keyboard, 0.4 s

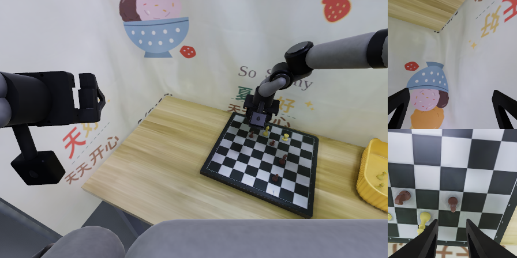R 211 453 471, 1 100 -1, -93 1 37, 31. L -202 199 261, 0 62 78, -100 4 -4, 89. Base. Camera 542, 0 71 70, 100 0 0

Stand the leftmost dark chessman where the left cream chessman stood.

R> a5 r45 w2 i1 j1
